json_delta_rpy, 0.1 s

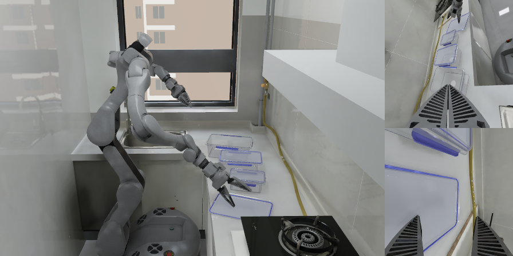R 530 -405 66, 74 -30 -61, 57 -21 80, 119. L 281 341 330, 62 -49 -61, -72 -7 -69, 0. Base. Camera 260 -1877 978, 1 94 -34, 100 -2 0

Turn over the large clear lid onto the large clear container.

{"right": {"position": {"x": 1.0, "y": 0.0, "z": -0.2}, "rotation": {"roll": 0.0, "pitch": -0.1, "yaw": -0.1}, "grip": 1.00}}
